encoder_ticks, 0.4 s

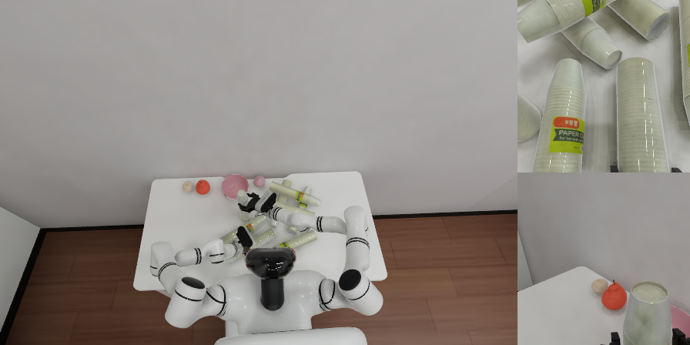R joints 60 94 -160 -81 -21 20 101, 458 87 219, 56 69 -46, 77 -63 0, 59. L joints -34 -93 160 92 -23 -37 -25, 296 79 32, 31 -36 -88, -87 -47 -12, 59. Camera -124 31 1406, 52 -1 -85, -5 -100 -2
2730,3119,228,1131,1813,2277,3192,59,1664,988,3865,3092,1789,1633,1760,59

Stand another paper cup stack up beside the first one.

2679,3043,238,995,1860,2321,3119,60,1684,973,3840,3078,1775,1628,1806,45
